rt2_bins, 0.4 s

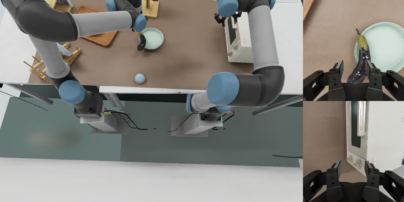R 421 -423 280, -2 -50 -87, -2 -87 50, 45. L 477 107 141, 0 0 -100, 22 -98 0, 43. Camera -280 4 1004, 29 0 -96, 3 -100 1

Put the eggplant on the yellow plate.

0 128 128 128 128 128 128 120 108 105 134 128 127 106 61
